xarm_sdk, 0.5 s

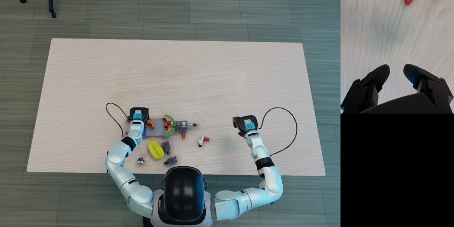R 320 -264 147, 1 2 -100, 90 44 2, 23, tips -11 67 126, -10 96 123, -47 42 56. L 370 178 72, -2 -16 -99, 98 -21 1, 12, tips 9 70 125, 9 90 127, 46 40 54. Camera 59 57 1200, 30 0 -95, 3 -100 1
right.set_servo_cartesian([320.4, -263.8, 147.3, 179.1, -0.5, 116.4])
right.set_gripper_position(201)
right.move_thumb(-10.8, 66.6, 125.7)
right.move_index(-10.0, 96.5, 123.4)
right.move_middle(-46.9, 42.3, 55.6)
left.set_servo_cartesian([370.0, 177.9, 71.8, 179.2, 9.2, 78.0])
left.set_gripper_position(111)
left.move_thumb(9.5, 69.8, 124.6)
left.move_index(9.4, 89.8, 127.3)
left.move_middle(45.8, 39.6, 54.2)

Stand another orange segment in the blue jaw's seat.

right.set_servo_cartesian([320.4, -263.6, 147.3, 179.1, -0.5, 116.4])
right.set_gripper_position(254)
right.move_thumb(-10.8, 66.7, 125.7)
left.set_servo_cartesian([366.9, 184.5, 71.4, 179.0, 9.4, 93.2])
left.set_gripper_position(0)
left.move_index(9.4, 89.9, 127.3)
